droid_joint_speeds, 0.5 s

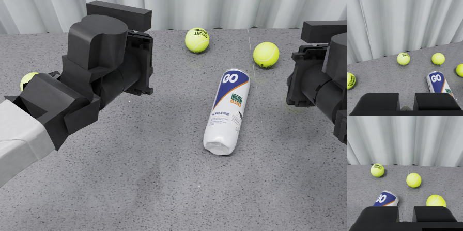R joints 14 76 72 -23 8 6, 396 -223 179, 89 8 -45, 8 -100 -3, 0. L joints -35 91 88 -21 -10 -10, 405 50 198, 84 -36 -41, -36 -93 9, 0. Camera 3 -2 653, 55 1 -83, 1 -100 0

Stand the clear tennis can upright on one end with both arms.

[0.09, 0.04, -0.77, 1.23, 0.05, -0.08, 1.00, -0.03, 0.31, -0.47, 1.20, 0.40, 0.20, 1.00]
